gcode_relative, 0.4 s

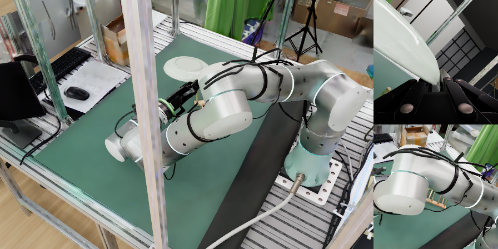R 487 -31 203, -19 -97 13, -67 23 70, 7. Camera -54 900 1121, 37 -57 -74, -83 -55 1

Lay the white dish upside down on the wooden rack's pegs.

G91 G1 X-57.7 Y-7.1 Z-2.9 A0.2 B0.9 C-0.5 S0.0
